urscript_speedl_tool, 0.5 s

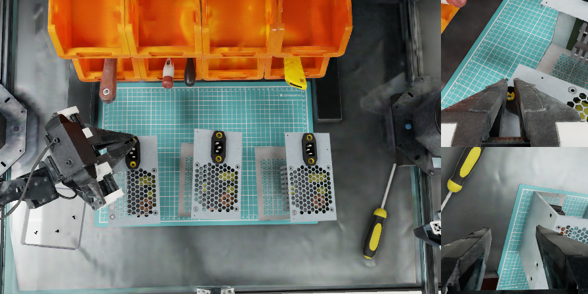R 321 574 -25, -34 93 -16, -89 -37 -27, 39. L -138 626 111, 67 59 45, 49 10 -86, 5. Camera 806, 2 99 16, 100 -2 0

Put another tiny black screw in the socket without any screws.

speedl(in_tool([0.000, 0.000, 0.000, 0.00, 0.00, 0.00]), a=5) # right
rq_move(76) # right
speedl(in_tool([-0.009, -0.002, 0.004, 0.00, 0.00, 0.00]), a=5) # left
rq_move(246) # left
